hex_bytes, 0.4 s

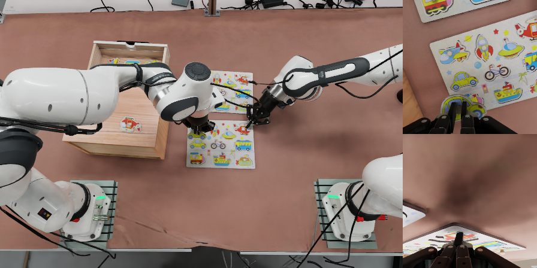R 190 1024 376, -54 64 -54, 70 -1 -71, 0. L -33 892 307, -3 99 -13, 95 -1 -31, 12. Camera 1041, -2 95 31, 100 2 0

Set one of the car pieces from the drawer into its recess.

800800800800800800FFF85681AB117FC7FA801FEF
